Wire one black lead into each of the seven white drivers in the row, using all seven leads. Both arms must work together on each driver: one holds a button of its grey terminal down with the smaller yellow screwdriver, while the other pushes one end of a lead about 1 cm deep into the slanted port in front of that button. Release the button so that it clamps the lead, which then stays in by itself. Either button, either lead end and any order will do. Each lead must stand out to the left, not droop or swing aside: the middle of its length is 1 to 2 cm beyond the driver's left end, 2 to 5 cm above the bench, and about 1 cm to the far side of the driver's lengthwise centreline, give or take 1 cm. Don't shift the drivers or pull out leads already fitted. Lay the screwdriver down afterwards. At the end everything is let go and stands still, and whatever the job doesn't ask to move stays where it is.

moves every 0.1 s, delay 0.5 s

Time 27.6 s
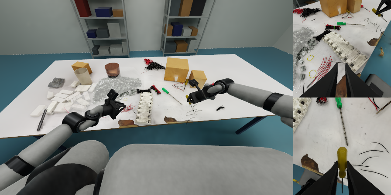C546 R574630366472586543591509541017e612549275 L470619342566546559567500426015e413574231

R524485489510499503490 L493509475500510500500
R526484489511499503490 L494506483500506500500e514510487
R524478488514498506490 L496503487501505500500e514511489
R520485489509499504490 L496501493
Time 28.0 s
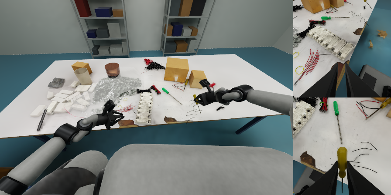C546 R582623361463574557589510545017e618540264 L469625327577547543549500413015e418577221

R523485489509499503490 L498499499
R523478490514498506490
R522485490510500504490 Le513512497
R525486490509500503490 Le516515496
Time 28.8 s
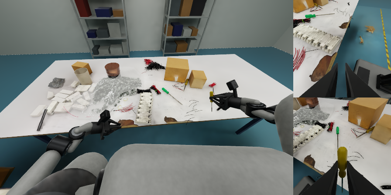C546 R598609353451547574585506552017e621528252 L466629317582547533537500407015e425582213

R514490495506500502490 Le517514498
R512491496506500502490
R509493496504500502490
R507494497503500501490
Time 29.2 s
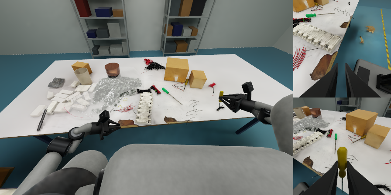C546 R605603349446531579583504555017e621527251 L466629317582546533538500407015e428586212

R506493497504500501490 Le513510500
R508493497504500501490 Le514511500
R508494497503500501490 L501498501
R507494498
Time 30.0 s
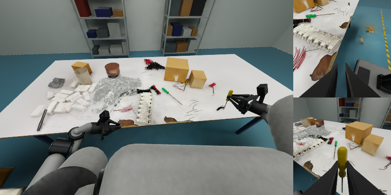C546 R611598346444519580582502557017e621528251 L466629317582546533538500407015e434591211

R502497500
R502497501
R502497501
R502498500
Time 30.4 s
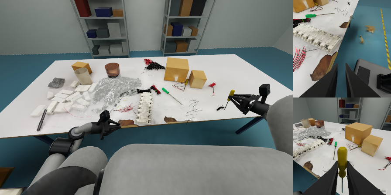C546 R612598346444518581582501557017e621528250 L466629317582546533537500407015e435591211

R501498500
hold
hold
hold
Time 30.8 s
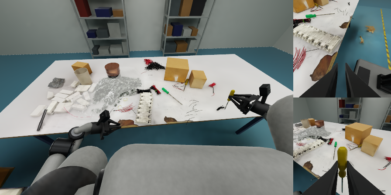C546 R612597345444518581582501557017e621528250 L466629317582546533537500407015e435592211

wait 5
B505501497
B510502495
B515502493
R500498501 B518502493
R500498501 B519502493
B519502493
B519502493
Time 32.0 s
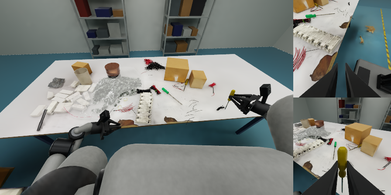C546 R613597346444518581582501557017e621528251 L466629318582546533537500407015e436592212

B518503493
B518503492
B518503492
B519502492
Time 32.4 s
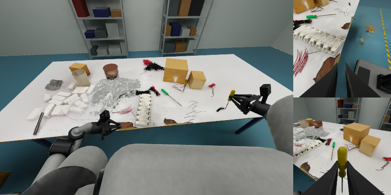C547 R613599348444518581582501557017e621530253 L466631321582546533537500407015e435594214

B519502493
B519502493
B519502493
B519502492
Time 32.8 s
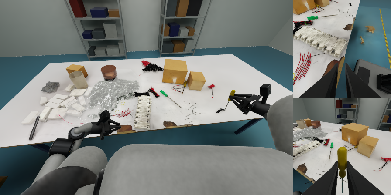C547 R612598348444518581583501556017e619528253 L465630321582546533537500407015e434593214

B519502492
B519502493
B518502493
B518502493
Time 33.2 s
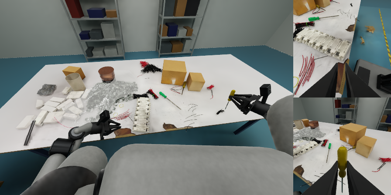C547 R609596346444518581582501557017e618526251 L463628317582546534538500407015e433591211

B518502493
B519502492
B519502492
B519502492
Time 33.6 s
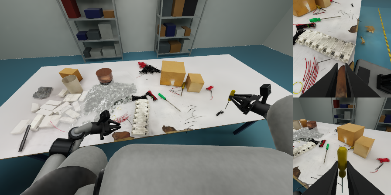C547 R612597346444518581583501556017e620527251 L466629319582546533537500407015e435592213

B519502493
B519502493
B519501493
B519501493
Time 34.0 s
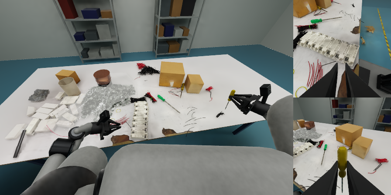C547 R614598347444518581582501557017e623528252 L468630319582546533537500407015e437593213

B519501492
B519501492
B519501492
B519501493
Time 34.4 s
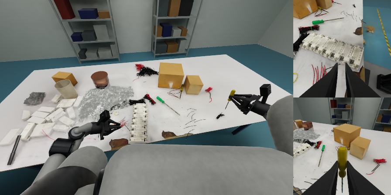C546 R612596347444518581582501557017e621526252 L466627319582546533537500407015e435590212

B518501493
B518501493
B518501493
B519500492
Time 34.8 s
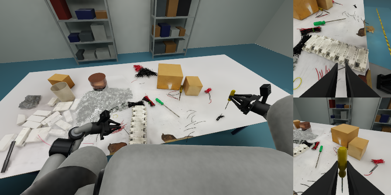C546 R612596353445518581583501556017e620527258 L466628326582546533537500407015e435591219

B519500492
B519500492
B519501493
B519501493
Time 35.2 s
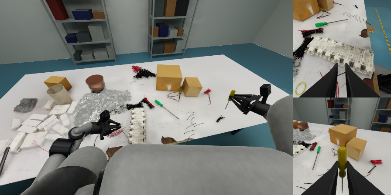C546 R610593345444518581582501557017e619524250 L464625316582546534538500407015e434588210

B519501493
B519501493
B519501493
B519501492
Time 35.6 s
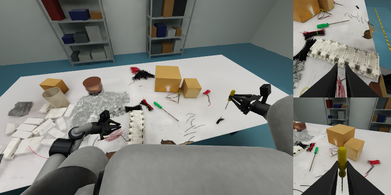C546 R614597347444518581582501557017e622527252 L467629319582546534538500407015e437591212

B519501492
B519500492
B514500495
B509500498
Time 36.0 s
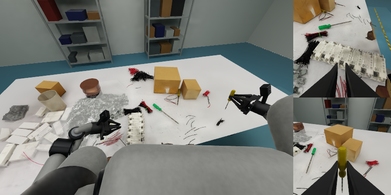C547 R614598349444518581582501557017e622528254 L467630321582546533538500407015e437593214

hold
hold
hold
hold
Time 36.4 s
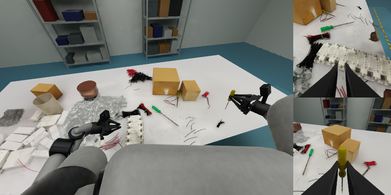C546 R610603350444518581582501557017e619533255 L464635322582546534538500407015e434598215

B505497500
B509494499
B513491499
B515490500
B515490500
B515490500
B515490500
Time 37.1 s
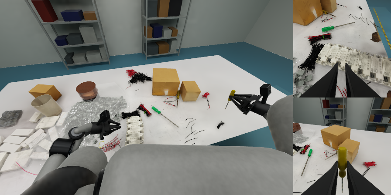C547 R612599347445518581583501556017e620529252 L465630320582546533537500407015e434593214

B515490500
B516490500
B516490500
B516490500
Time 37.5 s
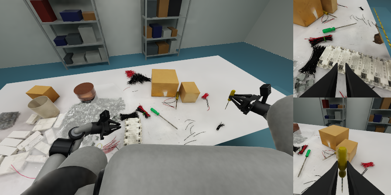C547 R614602346444518581582501557017e622533251 L467634318582546533537500407015e437597212

B516490500
B515490500
B511492500
B507495500
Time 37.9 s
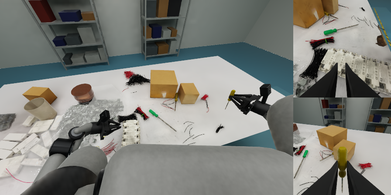C547 R609598351444518581582501557017e618529256 L463630323582546533537500407015e433593216

hold
hold
hold
hold
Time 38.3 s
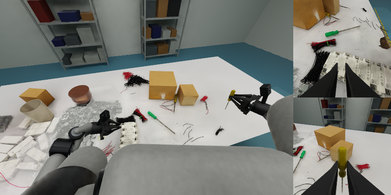C547 R615600344444518581582501557017e624530249 L469632316582546533538500407015e438594209

L507500501499502500500
L514501503499503501500
L525501507500505502500
L532501510501506502500
L532501510501506502500e495503517
L530501511501505502500e494502518
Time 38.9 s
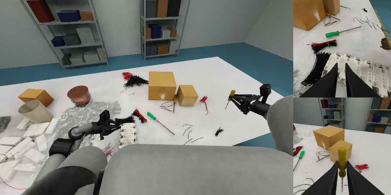C547 R615600344444518581582501557017e624530249 L469632315582546533537500407015e438594209

L531500512501505502500
L533500512501506503500
L519498509502503502500
L519498509502503502500
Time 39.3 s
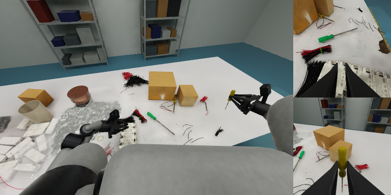C547 R615600344444518581582501557017e624530249 L482634317584548524528499404015e435595215

L526502510501504503500
L533502511501506502500
L516500512502503502500e493496523
L516502512501502502500e495496524
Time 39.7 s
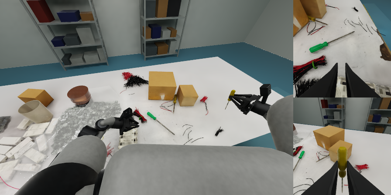C547 R615600344444518581582501557017e624530249 L494635319585549518521499402015e433596222

L525504511500504502500
L533503511500505502500
L518499512
L519499512501503501500
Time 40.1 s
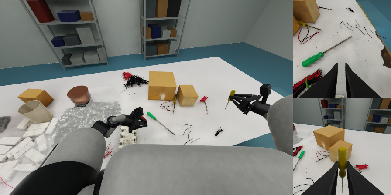C547 R615600344444518581582501557017e624530249 L507636321586550511513500401015e432597232

L527504511500505502500
L535502511500506501500
L520498510501503501500e508500521
L520500509500503501500e509499521
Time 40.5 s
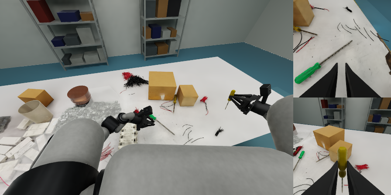C547 R615600343444518581582501557017e624530249 L518637323585552505506500400015e434598241

L526505510500505502500
L534504512500505502500
L522498510501503501500
L523498509500504500500
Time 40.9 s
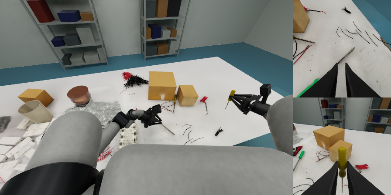C547 R615600344444518581582501557017e624530249 L527639326584554500500501400015e439600249

L528504508499506502500
L537503508500507501500
L524497509501504500500
L522502507500503501500
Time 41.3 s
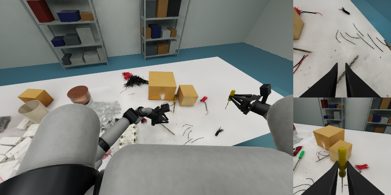C547 R615600344444518581582501557017e624530249 L538641329583556495494500400015e445601258

L528509504500504501500
L535510502500505501500
L531509502500503500500
L524510502
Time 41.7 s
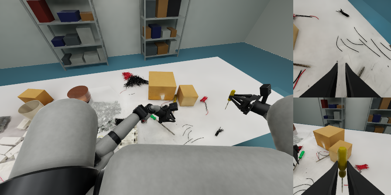C547 R615600344444518581582501557017e624530249 L550642332581557489486500401015e455602266

L518512499
L515510499
L512507499
L509506499
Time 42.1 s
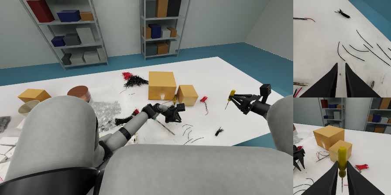C547 R615600344444518581582501557017e624530249 L561647332579559484481499402015e463602271

L508505500
L507506499
L507505499
L507506498
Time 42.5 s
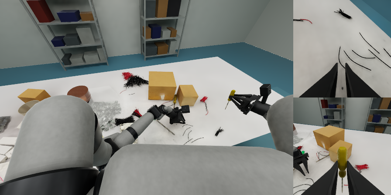C547 R615600344444518581582501557017e624530249 L567651332579559483480498402015e469602273

L507506498
L505504498
L503502499
L501501499
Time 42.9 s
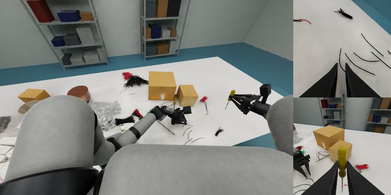C547 R615600344444518581582501557017e624530249 L569653332579559484480499402015e471602274

L501502499
L501502499
L501501499
hold
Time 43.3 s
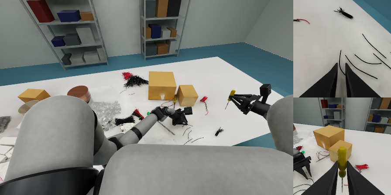C547 R615600344444518581582501557017e624530249 L570654332579559483480499402015e472603274

hold
hold
hold
L503503501
L506505502
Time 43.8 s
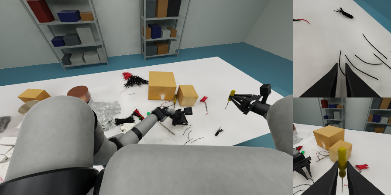C547 R615600344444518581582501557017e624530249 L571655332579559484481499402015e473603274

L506505504
L504500505
L502501503
L502502503
L501502503
L500501503
L499502503
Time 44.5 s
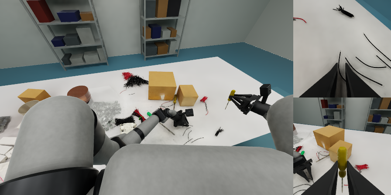C547 R615600344444518581582501557017e624530249 L573657331579559483480498402015e475602274

L498504503
L497504503
L496504502
L496502502
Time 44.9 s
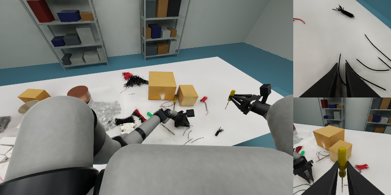C547 R615600344444518581582501557017e624530249 L575658331579559483480499402015e477602275

L496502502
L496502502
L496502502
L496502502
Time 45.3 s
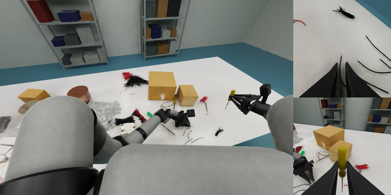C547 R615600344444518581582501557017e624530249 L576658331580558483479500402015e478602275

L497501502
L497501502
L497501501
L497501501
L498501501
L498501501
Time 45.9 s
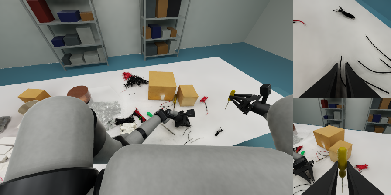C547 R615600344444518581582501557017e624530249 L576658331580558483479500402015e478602275

L498501501
L498501500
L498501500
L498501500
L498501500
L498501500
L498501500
L498502500
L498503500
L498503500
L498503500
L498503500
L498503500
L498503499
L498503499
L498502499
L498503499
L498503499
L498503499
L498503499
L498503499
L498503499
L498503499500500501495
L498503499500500501495
L498503499500500501494
L498503499500500501495
L498503499500500501495
L498503499
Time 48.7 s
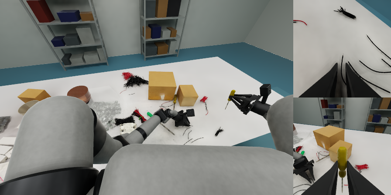C547 R615600344444518581582501557017e624530249 L576658332580558484480500402015e478602275

L497502499
L497502499
L498502499
L498497499
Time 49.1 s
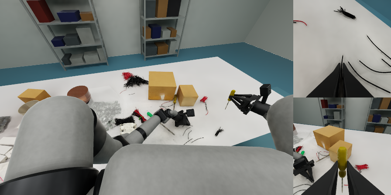C547 R615600344444518581582501557017e624530249 L576658332580557484480501402002e478602275

L497494499
L498488498
L502482497
L498474495
L496465491500503497500
L493470491500503497500
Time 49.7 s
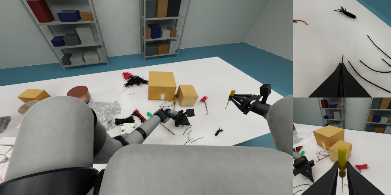C547 R615600343444518581582501557017e624530249 L575658332580558484481500402002e477602275

L494481490500503498500
L497485490500503497500
L501484491500503497500
L503484491499503497500
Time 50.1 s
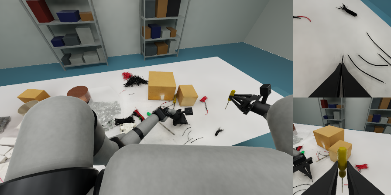C547 R615600344444518581582501557017e624530249 L570653333579560486483500401002e473603273

L503484491499503497500
L503484492500503496500
L503485491500503496500
L504486492499503497500
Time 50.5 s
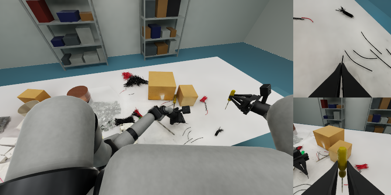C547 R615600344444518581582501557017e624530249 L565651332578561487483500401002e467603272

L507486493499503497500
L508486495500503496500
L509486496500503496500
L509487495500503497500
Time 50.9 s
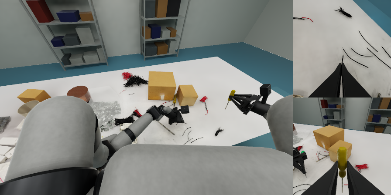C547 R615600344444518581582501557017e624530249 L563650331578561486483500401002e465603271

L509487495500503497500
L509486496500503496500
L507489497500502497500
L504493498
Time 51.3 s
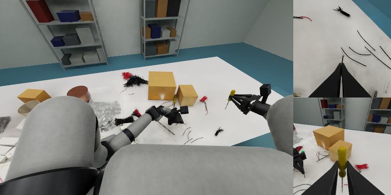C547 R615600344444518581582501557017e624530249 L562650330578561486483499401002e464603270

L503495499
L502497498
L502498498
L501498499
L501498500
